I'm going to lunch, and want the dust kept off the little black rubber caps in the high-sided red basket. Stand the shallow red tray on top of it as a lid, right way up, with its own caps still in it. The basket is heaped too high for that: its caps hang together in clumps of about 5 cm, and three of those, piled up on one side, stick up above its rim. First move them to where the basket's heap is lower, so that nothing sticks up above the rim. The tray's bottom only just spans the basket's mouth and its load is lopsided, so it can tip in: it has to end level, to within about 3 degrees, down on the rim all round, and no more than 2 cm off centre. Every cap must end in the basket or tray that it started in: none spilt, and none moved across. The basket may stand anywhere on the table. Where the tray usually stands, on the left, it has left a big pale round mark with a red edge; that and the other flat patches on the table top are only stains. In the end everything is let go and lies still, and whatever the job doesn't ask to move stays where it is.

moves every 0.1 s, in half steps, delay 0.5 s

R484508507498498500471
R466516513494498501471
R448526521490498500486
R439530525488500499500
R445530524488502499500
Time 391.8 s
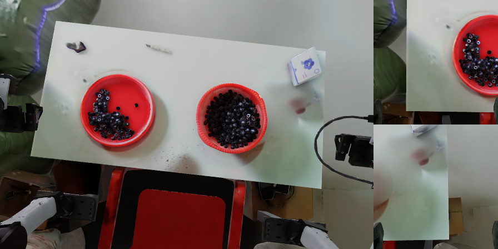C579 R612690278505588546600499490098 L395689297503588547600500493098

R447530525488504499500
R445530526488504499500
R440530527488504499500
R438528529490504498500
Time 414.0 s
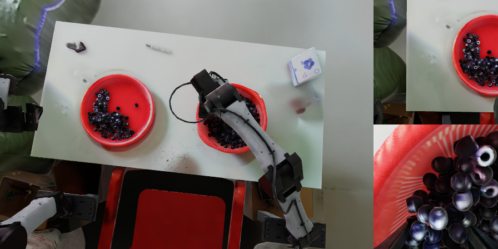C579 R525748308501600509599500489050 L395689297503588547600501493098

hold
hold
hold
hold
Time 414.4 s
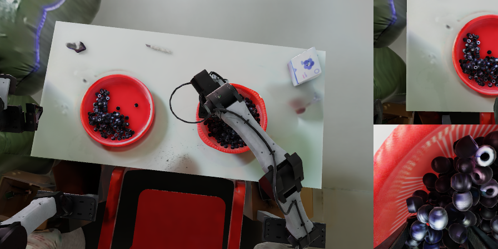C579 R525748308501600509599500489050 L395689297503588547600501493098

hold
hold
hold
R502498499500498498514
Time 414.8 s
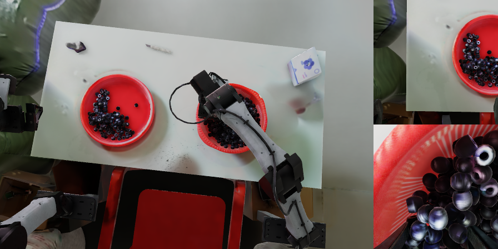C579 R525748308501600510599500488050 L395689297503588547600501493098

R500498498500498498511
R500494502502498500505
R497492503
R497492503
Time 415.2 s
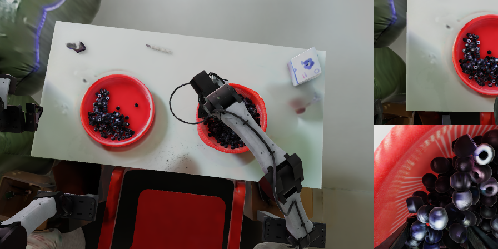C579 R525748308502599510599500487050 L395689297503588547600501493098

R498492501
R497472503
R497450503
R518422510503496503500
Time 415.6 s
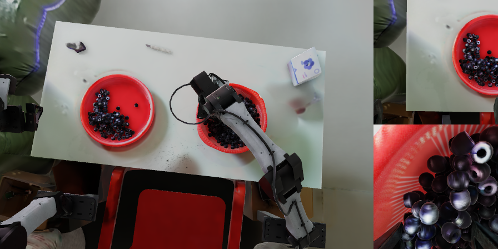C579 R525749308503600509599498487061 L395689297503588547600501493098

R538412521505492505500
R563436521501486504500
R575452530504484507500
R571466521503482507500
R557478509499482506500
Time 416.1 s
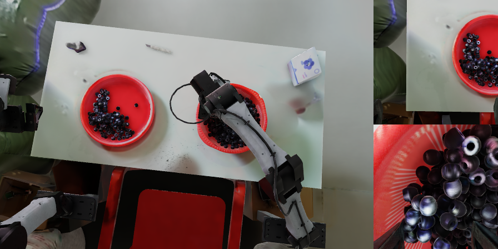C579 R526742307503600509599498488061 L395689297503588547600501493098

R528490502497484505500
R522494503499486506500
R520494501499488506500
R526490504499490506500
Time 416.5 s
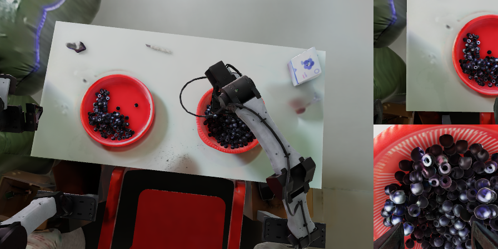C579 R538735310504600509600497492061 L395689297503588547600501493098

R523486505501492506500
R519488505501492506500
R516490504501494506500
R514490503501494506500
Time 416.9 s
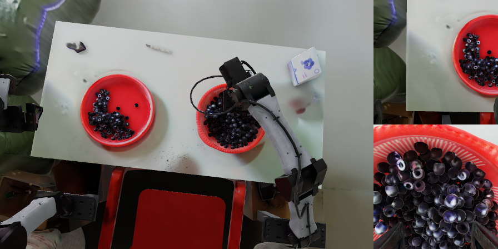C579 R544735310504600507600497498061 L395689297503588547600501493098

R516490504501494506500
R512490503501494506500
R505490503501496506500
R500490502501498506500
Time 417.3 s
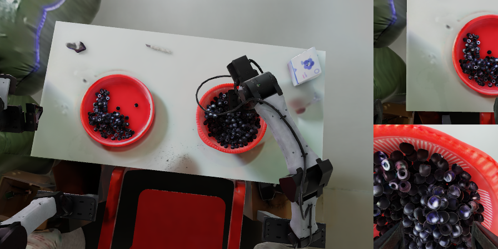C579 R548734311503600507600497501061 L395689297503588547600501493098

R498490501500498508500
R498490501500498508500
R498490501501498506500
R500490502
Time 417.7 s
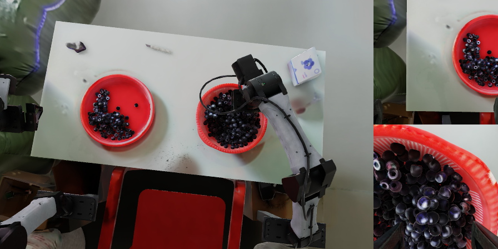C579 R550734311503600506600496503061 L395689297503588547600501493098

R498492501
R500494502
hold
hold
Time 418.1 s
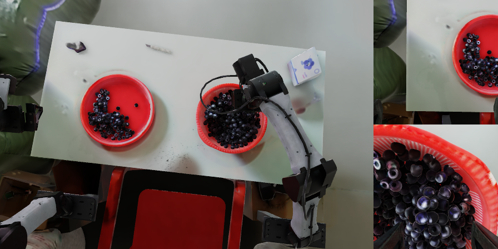C579 R550734311502600506600498504061 L395689297503588547600501493098

hold
hold
R500518500502500500510
R502532500500500500510
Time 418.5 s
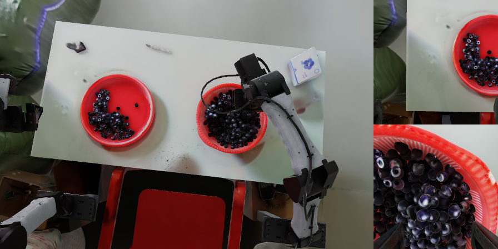C579 R550733311500600506600499504061 L395689297503588547600501493098

R506534491496500499506
R507536489
R504532491
R504526491
R504524493
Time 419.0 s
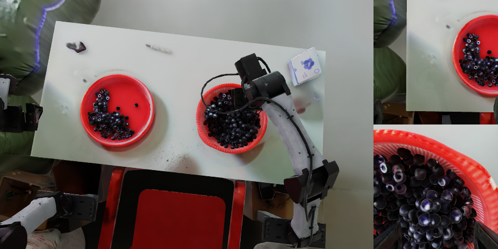C579 R550735312499600509600500504070 L395689297503588547600501493098

R504522493
R504522493
R504522491
R504520491
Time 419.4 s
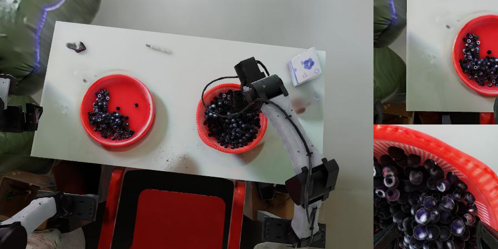C579 R550740312499600508600500504070 L395689297503588547600501493098

R504514493
R504508493
R503506495
R503506495
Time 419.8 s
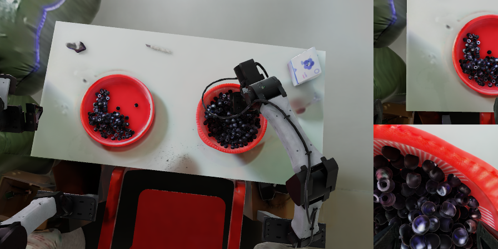C579 R550743311499600508600500504070 L395689297503588547600501493098

R503506495
R503506497
R500504498
hold
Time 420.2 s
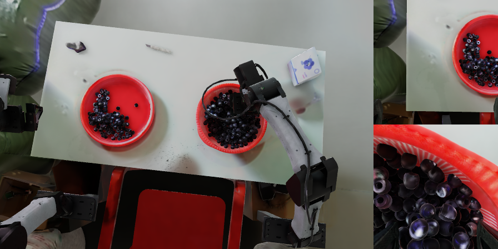C579 R550744311499600508600500504070 L395689297503588547600501493098

hold
hold
R500502498500500500495
R500500498500500500495
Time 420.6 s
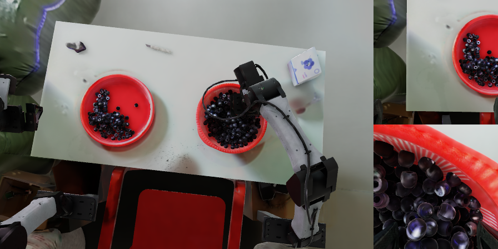C579 R551744311500600507600500504070 L395689297503588547600501493098

R500500498500500500492
R500498500500500500492
R500498500500500500492
R500498500500500500492
R500498502500500500492
R500498500500500498492
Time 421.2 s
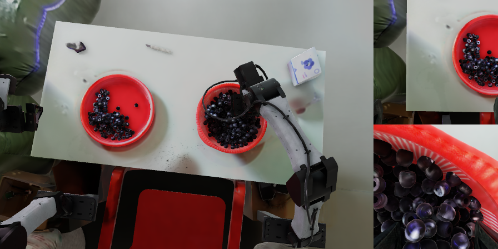C579 R551745310500600507600500504064 L395689297503588547600501493098

R500498502500502498492
R500498502500502498495
R500498502500500498495
R499498504502500499506
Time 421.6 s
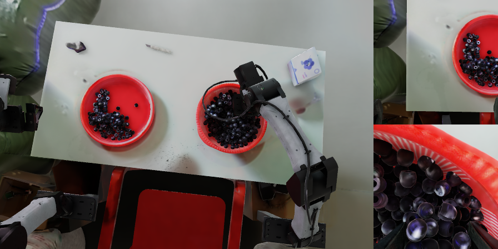C579 R551745310499600506600500504051 L395689297503588547600501493098

R499498504
hold
hold
R498478500
